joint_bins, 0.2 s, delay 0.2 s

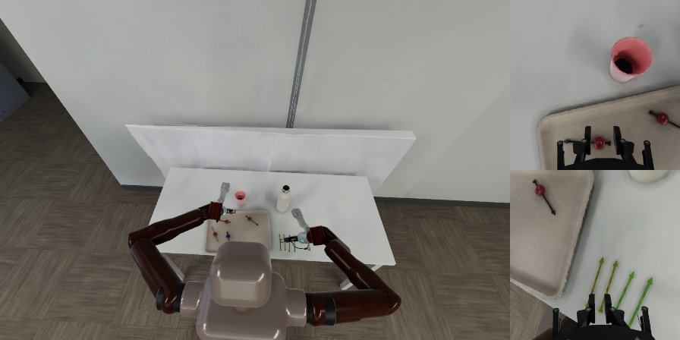R joints 31 68 -47 -115 105 52 -22, 366 -188 63, 26 43 -86, 38 -87 -32, 13. L joints -75 48 86 -105 -126 29 62, 498 159 101, 50 -6 -86, -12 -99 0, 31. Camera -118 -35 1232, 63 4 -77, 7 -100 1

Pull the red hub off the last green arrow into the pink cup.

143 115 121 142 94 143 166 47 136 140 130 111 130 111 136 116
